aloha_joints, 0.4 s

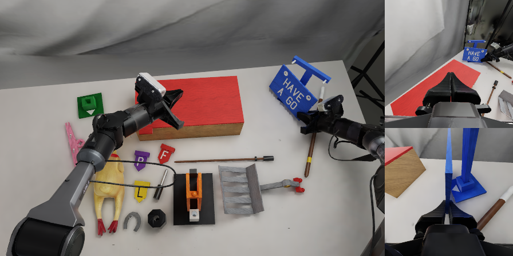R joints -25 135 -82 82 48 -110, 518 -365 40, 66 50 -56, 45 -86 -24, 5. L joints -15 118 -87 -91 32 105, 517 32 221, 61 -72 -35, -77 -64 -1, 0. Camera 94 30 899, 43 -4 -90, -9 -100 0
[-0.268, 2.055, -1.514, -1.594, 0.551, 1.829, 0.00, -0.445, 2.356, -1.431, 1.438, 0.835, -1.915, 0.05]

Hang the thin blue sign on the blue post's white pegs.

[-0.268, 2.055, -1.514, -1.594, 0.551, 1.829, 0.00, -0.500, 2.358, -1.641, 1.183, 1.008, -1.913, 0.00]
